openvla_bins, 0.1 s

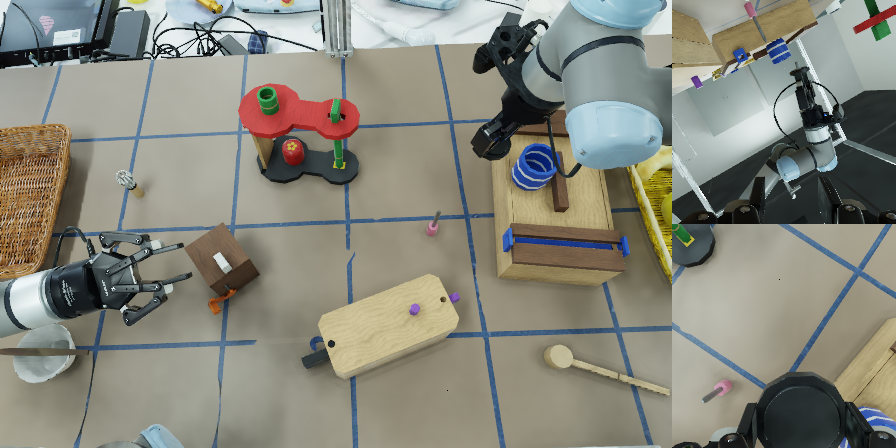R 262 -138 720, -6 28 96, 81 -54 21, 61. L -222 54 609, 97 -26 2, -26 -96 -5, 40. Camera 817, -4 -41 -91

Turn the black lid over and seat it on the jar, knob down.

141 129 128 124 132 132 59 128 128 128 128 128 128 115
